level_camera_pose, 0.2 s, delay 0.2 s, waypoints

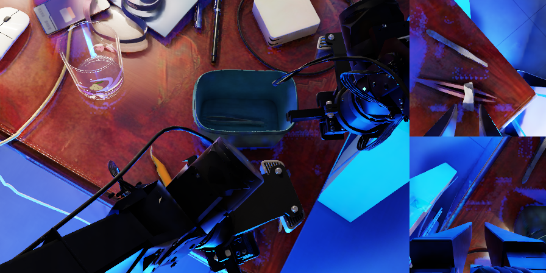R 203 640 264, -1 99 17, -100 1 -8, 15. L 69 666 135, 44 88 15, 33 -1 -94, 23. Camera 689, 4 93 36, 100 -4 0
R551660316499599517400501492015 L517666284544588515533499406023

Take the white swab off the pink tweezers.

R551660316499599517400500492014 L517663284545588515533500406023
